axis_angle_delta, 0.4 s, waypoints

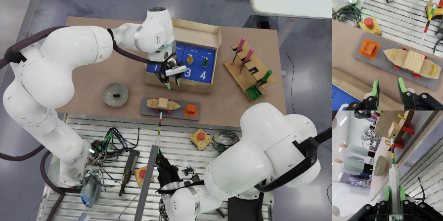R -3 17 77, 88 39 -26, -3 -50 -86, 19. L 296 -31 130, -43 -24 -87, -45 89 -2, 34. Camera -248 -25 1162, 37 1 -93, 8 -100 1

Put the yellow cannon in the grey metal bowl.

right position: 0.0 0.0 0.0; rotation: 0.05 -0.05 1.00 0.1; gripper: 0.0
left position: -2.3 3.3 -1.4; rotation: 0.23 -0.71 -0.66 29.7; gripper: 3.3
